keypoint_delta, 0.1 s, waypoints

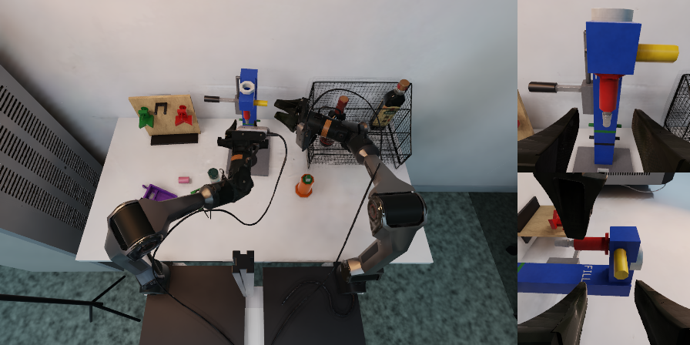R 71 629 525, -89 5 45, -6 -100 -1, 46. L -28 672 503, 6 16 99, 100 0 -6, 49. Camera 965, 2 89 46, 100 -2 0

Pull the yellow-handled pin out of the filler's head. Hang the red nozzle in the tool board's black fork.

R495492502494487495499496494 L500499500505501500496501500
